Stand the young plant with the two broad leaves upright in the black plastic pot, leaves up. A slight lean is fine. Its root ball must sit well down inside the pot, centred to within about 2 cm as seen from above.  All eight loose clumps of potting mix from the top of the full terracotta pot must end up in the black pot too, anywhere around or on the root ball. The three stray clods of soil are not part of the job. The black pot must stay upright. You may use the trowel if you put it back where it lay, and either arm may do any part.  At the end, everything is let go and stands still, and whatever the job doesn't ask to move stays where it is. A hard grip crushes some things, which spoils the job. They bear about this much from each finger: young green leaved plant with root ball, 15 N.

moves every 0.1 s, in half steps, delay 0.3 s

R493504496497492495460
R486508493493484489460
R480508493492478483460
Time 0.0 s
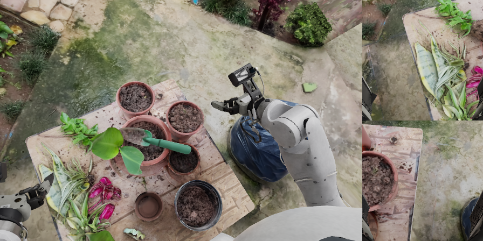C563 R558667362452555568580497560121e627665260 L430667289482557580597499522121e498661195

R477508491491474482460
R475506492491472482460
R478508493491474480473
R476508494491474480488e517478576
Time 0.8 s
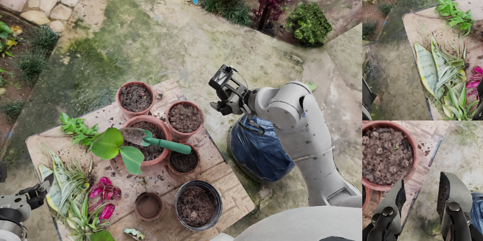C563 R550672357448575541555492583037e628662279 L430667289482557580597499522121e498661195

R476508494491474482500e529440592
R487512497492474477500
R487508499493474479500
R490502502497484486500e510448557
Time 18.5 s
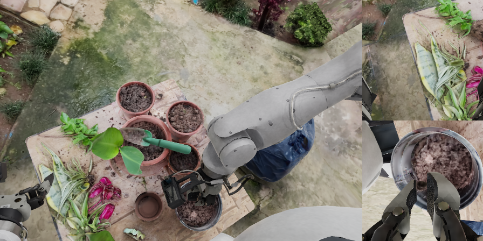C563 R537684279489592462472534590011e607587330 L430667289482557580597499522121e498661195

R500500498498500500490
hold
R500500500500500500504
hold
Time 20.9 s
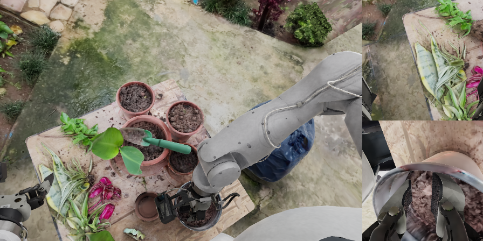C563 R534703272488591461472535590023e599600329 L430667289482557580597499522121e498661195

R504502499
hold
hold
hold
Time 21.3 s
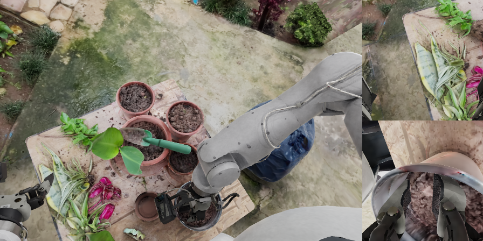C563 R535703272488591461473535590025e600600329 L430667289482557580597499522121e498661195

hold
R505466513502496500500
R510430524504492501500
R505412554507488504500
R504416575509484504500
R500444584512482505500e540468503
R495470580510480508500e531488501
R496482577510480506500
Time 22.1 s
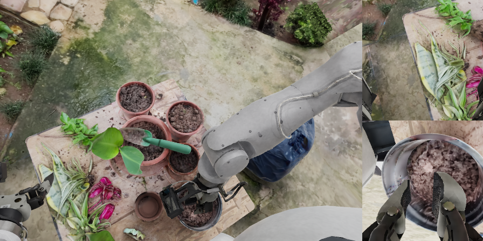C563 R538691278492592463465532588025e604592330 L430667289482557580597499522121e498661195

R497486579510480506500
R495488580510480506500
R497490581510482506500
R500492558507488502500
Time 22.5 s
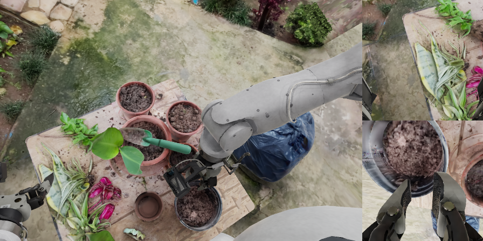C563 R538685291493594467452526584025e609588330 L430667289482557580597499522121e498661195

R500494558507488502500e511508502
R500494568509480504500e511512502
R496494577510480506500
R497496546505490505500
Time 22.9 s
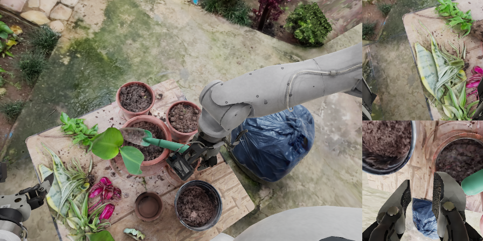C563 R538683306495596472438519576025e611586330 L430667289482557580597499522121e498661195

R497498546505490505500
R499500562507482504500
R498500577507482504500
R497506573507482504500
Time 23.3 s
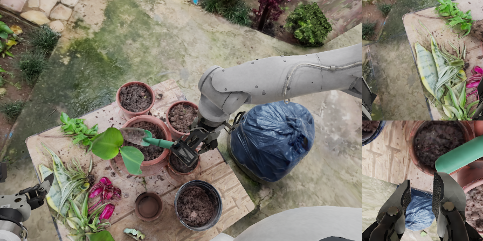C563 R538683318495597477428513569025e612588330 L430667289482557580597499522121e498661195

R497512573507482504500
R499512562505486505500
R505506561508488500500
R504504549508488500500
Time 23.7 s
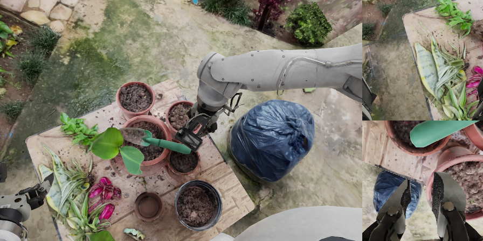C563 R538684332495598481419507558025e611589330 L430667289482557580597499522121e498661195

R504504540508490500500
R502504533504494501500
R500504527502494501500
R501502522504494501500
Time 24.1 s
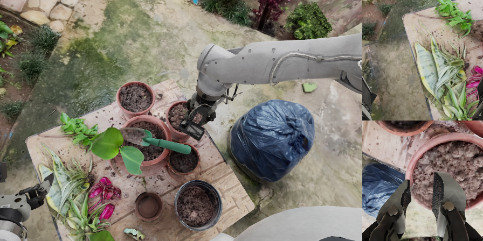C563 R538686342495599484413503550025e605583329 L430667289482557580597499522121e498661195

R500502518e478482493
R499502515502498500500e471478491
R501500520504496499500
R499500521504494501500
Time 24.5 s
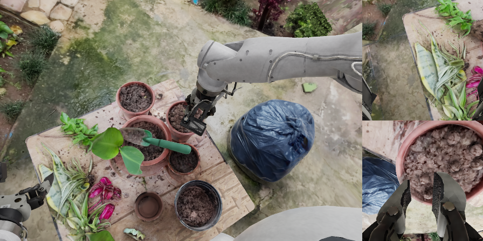C563 R538688346494599486411501546025e603582328 L430667289482557580597499522121e498661195

R499500515e480484493
R499500504e480484493
R501496506
R499496504
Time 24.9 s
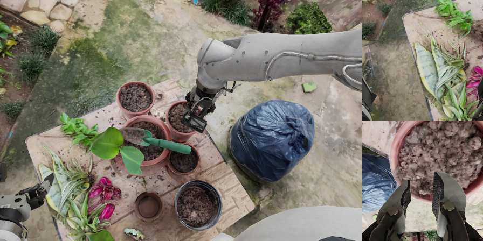C563 R538688349494599487410500543025e599580327 L430667289482557580597499522121e498661195

R499498504
R499498504
hold
hold
hold
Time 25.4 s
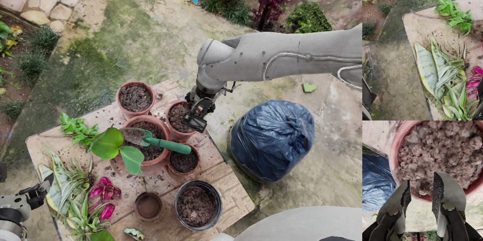C563 R538688350494599487410500543025e597579327 L430667289482557580597499522121e498661195

R501510496500496500500
R500522490500492500500
R502528489
R502528491e471498491
R503520497e466490488
R507512502
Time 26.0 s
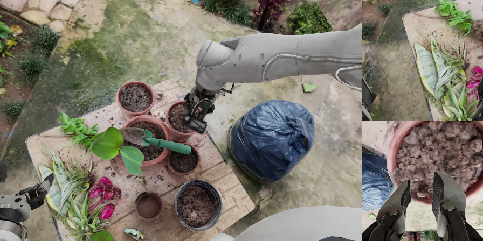C563 R538689350494599488409499541025e597579327 L430667289482557580597499522121e498661195

R501504504500500500482
R500502500500500500482
R501504498500500498490
R501504498
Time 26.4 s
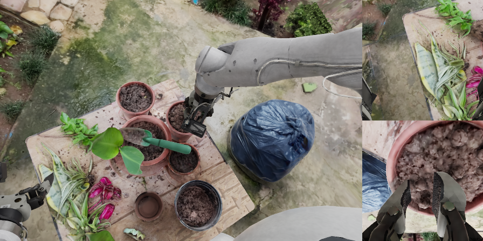C563 R538694349494599487408500540021e592579325 L430667289482557580597499522121e498661195

R501504498
R501504498
R501484498500500500504
R501466498
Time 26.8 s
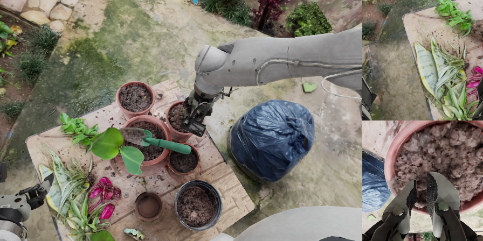C563 R538693349495599487408500540011e592579325 L430667289482557580597499522121e498661195

R500454500e492454485
R499450502e487452481
R501468506
R499488504
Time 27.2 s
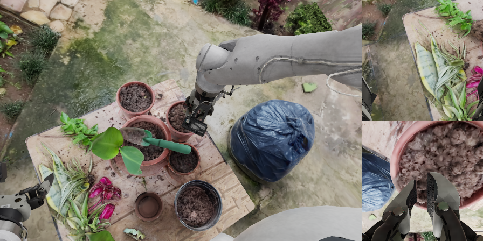C563 R538690348494599487409500541011e593576325 L430667289482557580597499522121e498661195

hold
hold
hold
hold
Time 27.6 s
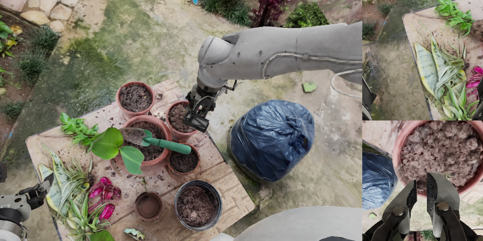C563 R538685349494599487408500540011e592570323 L430667289482557580597499522121e498661195

R501494471501504506500
R502490440502508510500
R504488448500504508500
R502486448500504510500
R500488440503508512500e524464488
R502488425501506512500e526466488
R505490427503506512500
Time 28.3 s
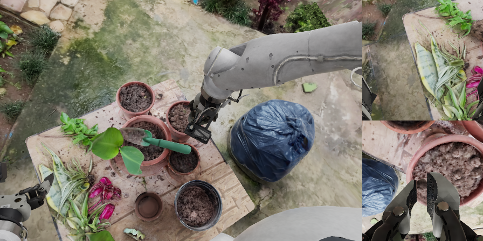C563 R538684340488599489410494544011e595565321 L430667289482557580597499522121e498661195

R505494427501508512500
R502494425501506512500
R502498425501506512500
R502500423501508512500
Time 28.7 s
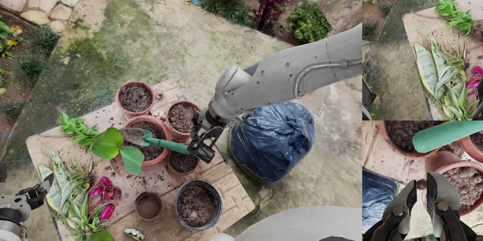C563 R538683326479597492414485549011e600560320 L430667289482557580597499522121e498661195

R502502423501508512500e523510511
R502502423501506512500e522518513
R501504419499506515500
R503506421501506512500
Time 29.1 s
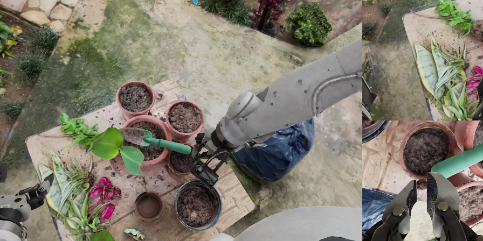C563 R539683312470595496419477554011e603558319 L430667289482557580597499522121e498661195

R505510420501506512500
R503514419501508512500
R503516419499506513500
R492536434498504509500e457566517
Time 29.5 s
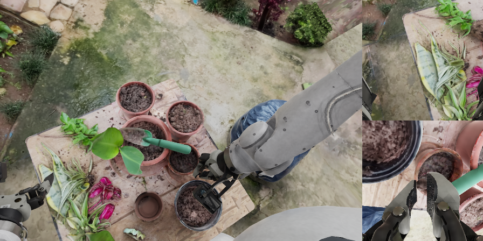C563 R538684298460592500425467558011e604562322 L430667289482557580597499522121e498661195

R486552452499502506500e450578516
R483552463499502506500
R490534476
R489530490
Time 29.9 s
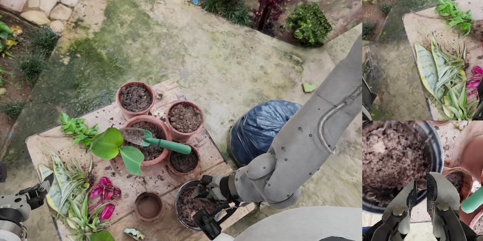C563 R538687286453588504431461561011e598570324 L430667289482557580597499522121e498661195

R485528499500502502500
R488528501
R492524500
R492518500
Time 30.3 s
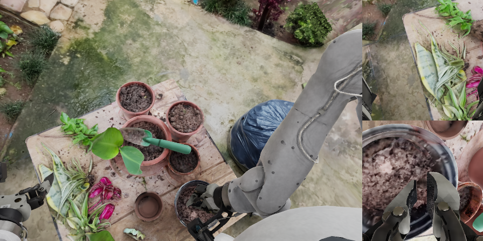C563 R535696282451587504433459562011e591581325 L430667289482557580597499522121e498661195

R492514500500502502500
R492514500
R494512501
R494512501500500502514
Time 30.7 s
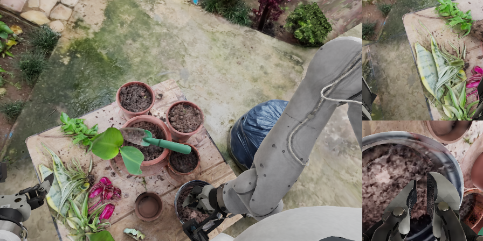C563 R533700282450587504433459562011e588585325 L430667289482557580597499522121e498661195

R494512501500500502512
R498508500500500500508
hold
hold
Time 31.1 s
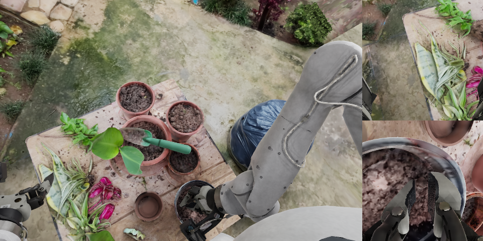C563 R532703282449586505435458563017e587587325 L430667289482557580597499522121e498661195

hold
R512470497501500498500
R526438496501502494500
R530416511502504491500
R530408530503506489500
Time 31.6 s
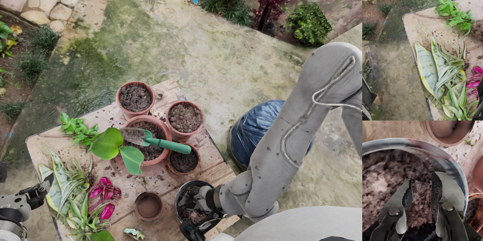C563 R532702282450586505434458563021e588586325 L430667289482557580597499522121e498661195

R517432553506510484500
R503458571507512480500e547458497
R494474561506508484500e531480499
R489480563505510488500
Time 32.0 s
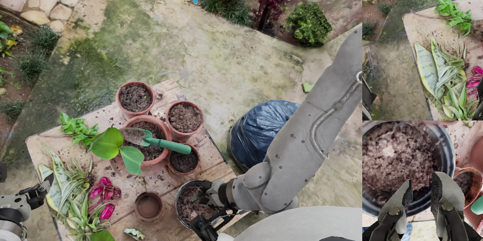C563 R540689285459591507432465564021e595574325 L430667289482557580597499522121e498661195

R494488569506510484500
R491488580506510482500
R492488578506510482500
R491488580508510482500
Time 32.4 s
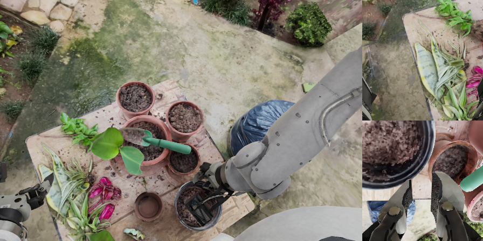C563 R541685297473596512432472567021e601568324 L430667289482557580597499522121e498661195

R492490576508508482500
R492490576507510480500e486510501
R494492576507510478500e482516502
R493498564504510483500
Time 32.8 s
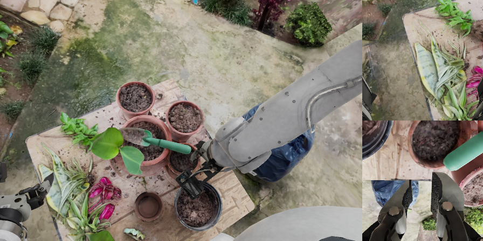C563 R541684312489598517432480571021e599566323 L430667289482557580597499522121e498661195

R495502563504508484500
R496504569504508483500
R499506570504508483500
R499510570506508482500
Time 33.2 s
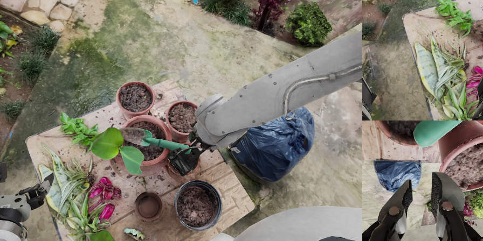C563 R540682326505598521435487575021e595568322 L430667289482557580597499522121e498661195

R500514566506508482500
R497514556504508484500e469540501
R498512544503506487500e478536501
R497512532502506491500
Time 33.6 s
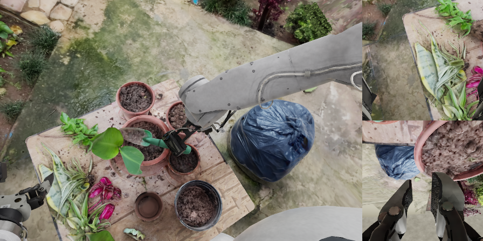C563 R540684341519596523437494578021e589572322 L430667289482557580597499522121e498661195

R496508526502504493500
R499506523501504494500
R501506520501502494500
R500506518501502496500
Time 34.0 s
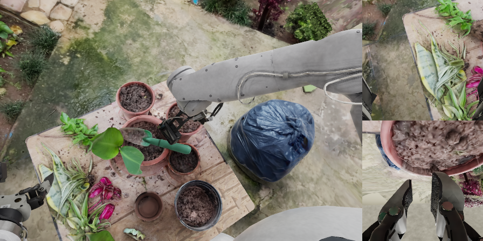C563 R540686349527593524440497580021e584578322 L430667289482557580597499522121e498661195

R501504514501502496500
R501504512501502496500
R501504512501502496500
R501504512
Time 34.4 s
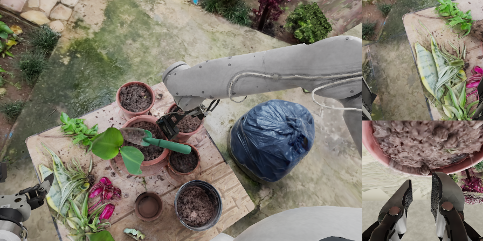C563 R540687353531592524441499581021e581581321 L430667289482557580597499522121e498661195

R500502508
hold
hold
hold
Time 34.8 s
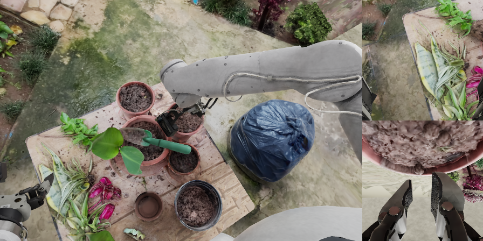C563 R540687356534591524442500581021e579583321 L430667289482557580597499522121e498661195

R504508499501510498500
R506516499501520498500
R504520499500514500500
R502518500500508500500
R502514500
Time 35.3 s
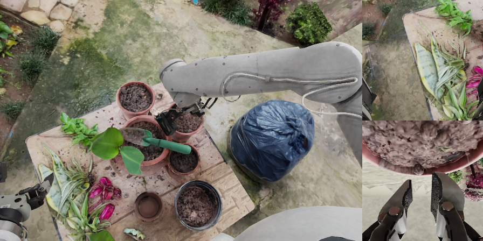C563 R540688356536591523446500584021e579585321 L430667289482557580597499522121e498661195

R502514500
R500514500
R500510500
R500508500
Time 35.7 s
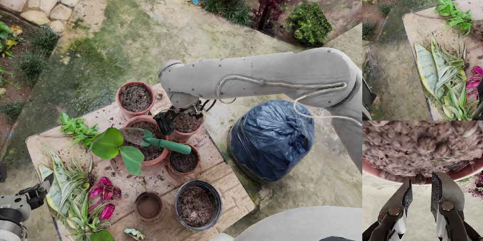C563 R541692356537591521451500587021e577588320 L430667289482557580597499522121e498661195

R500506500e490500494
R498504500e490498494
hold
R501504498
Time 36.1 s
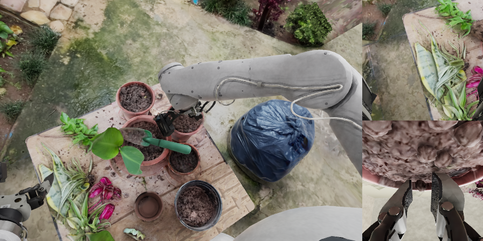C563 R541693356537591521451500587021e577589320 L430667289482557580597499522121e498661195

R501504498
R501504498
R501504498
R501504498
R501504498
R501504498
R501504498
R501504498
R501504498
R501504498
R501504498498500500485
R501504498498500500485
R501504498500502500492
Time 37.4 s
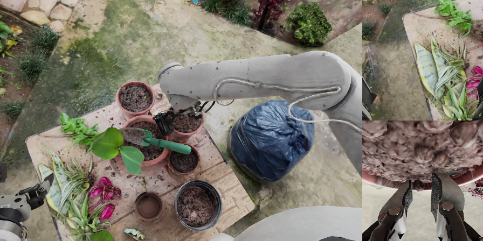C563 R541693356537590521451500587021e576589320 L430667289482557580597499522121e498661195

hold
hold
hold
hold
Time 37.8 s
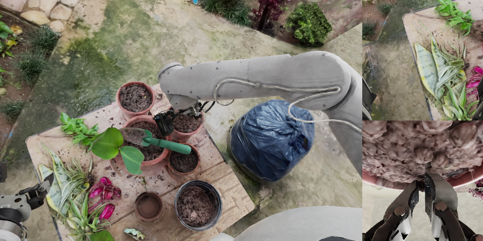C563 R541694356537591521451500587006e576589320 L430667289482557580597499522121e498661195

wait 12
R501502498500500500511
R501502498500500500511
R501502498498500500508
hold
hold
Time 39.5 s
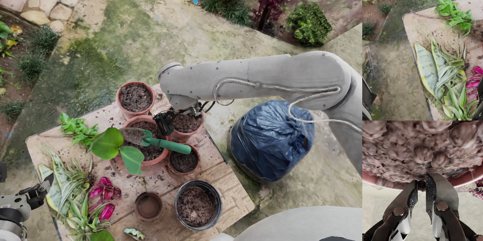C563 R541694356537590521451499587009e576589320 L430667289482557580597499522121e498661195

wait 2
R501506498
R502508500
R502508500
R503508497
R503506497
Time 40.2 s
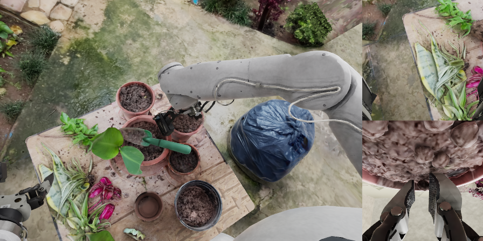C563 R541693356537591521451500587016e576589320 L430667289482557580597499522121e498661195

R503506495
R503508495
R503508495
R503506495
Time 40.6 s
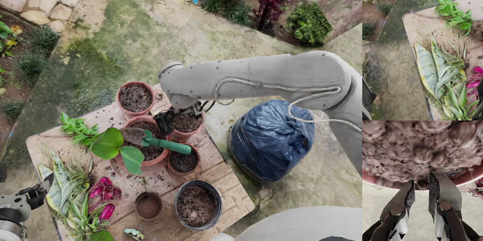C563 R541693356537591521451499587016e576589320 L430667289482557580597499522121e498661195

R503506495
R503508495
R501508496
R501506496
R503506495
R503508495
R503508495
R503506495
R503506495
R503508495
R503508495
R503506495
R499506496
R497506497
R497506495
R499506494
R499506494
R499506494
R501506494
R501506494
R501506494
R501506494
R501506494
R501506494
R501506494
R501506494
R501506494
R501506494500500498491
R501506494500500498491
R501506494498500500495
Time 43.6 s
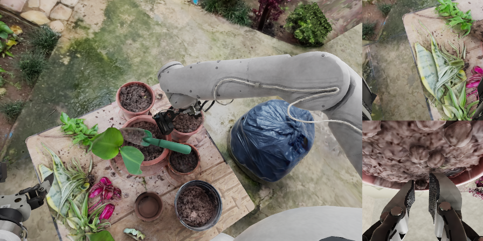C563 R540693357537591521451499587016e576589319 L430667289482557580597499522121e498661195

R501506494
R501506494
R501506494
R501506494
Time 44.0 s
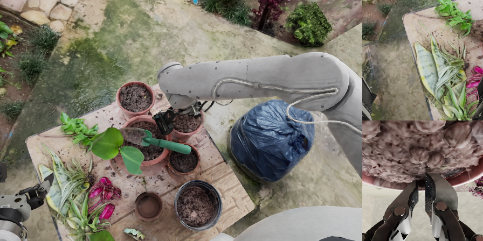C563 R540694357537590522451499587007e575589319 L430667289482557580597499522121e498661195

R501506494
R501506494
R501506494
R501506494
R501506494
R501506494
R501506494
R501506494
R501506494
R501506494
R501506494
R501506494
R499494496
R499482496
R495458495
R490434502
R490450509
R494476510
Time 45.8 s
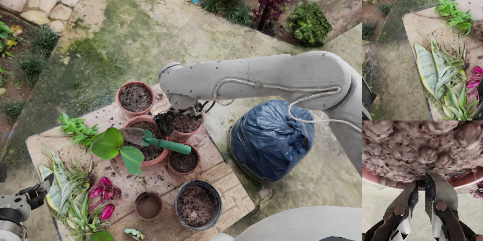C563 R541693355537591519452501587007e576588319 L430667289482557580597499522121e498661195

R499492504
R499492504
R498490507
R497492505
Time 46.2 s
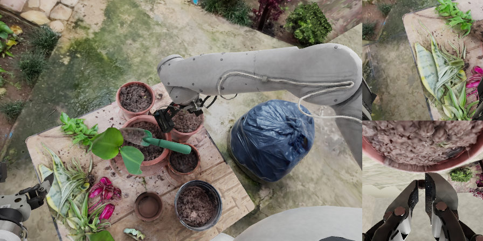C563 R540686355537591520451501587007e577584319 L430667289482557580597499522121e498661195

R499496502
hold
hold
hold
